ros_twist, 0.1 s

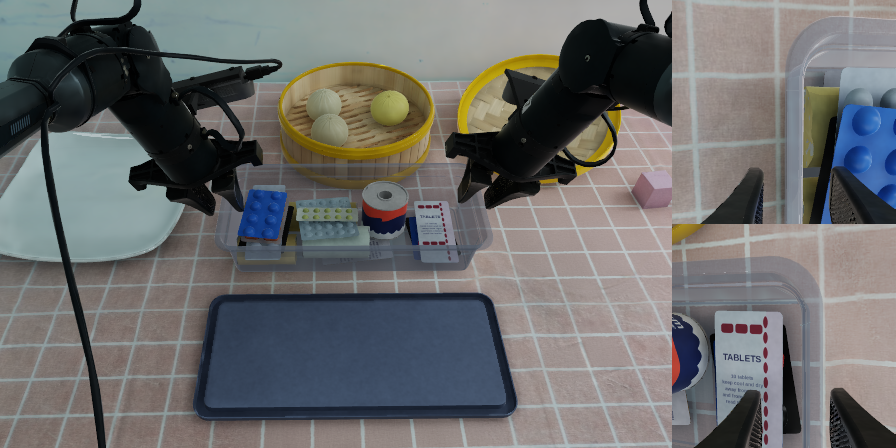R 495 -138 73, 24 27 -93, -1 -96 -28, 27. L 493 161 68, 22 -25 -94, -3 -97 25, 27. Camera 19 40 526, 69 -2 -73, -2 -100 0

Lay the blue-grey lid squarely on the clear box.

right_twist: {linear: {x: 0.000, y: 0.000, z: 0.000}, angular: {x: 0.00, y: 0.00, z: -0.02}}
right_gripper: {position: 0.029}
left_twist: {linear: {x: 0.000, y: 0.000, z: 0.000}, angular: {x: 0.00, y: 0.00, z: 0.00}}
left_gripper: {position: 0.027}
